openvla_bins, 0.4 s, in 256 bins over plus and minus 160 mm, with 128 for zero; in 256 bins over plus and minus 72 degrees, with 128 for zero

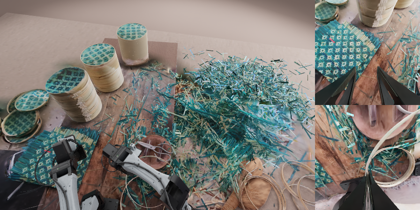R -147 332 858, -1 52 85, 91 36 -21, 4. L -424 242 871, -27 -3 96, 90 -36 24, 47. Camera 1111, 0 -57 -82

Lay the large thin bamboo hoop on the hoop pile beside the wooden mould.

101 160 98 126 123 123 0 128 128 128 128 128 128 120
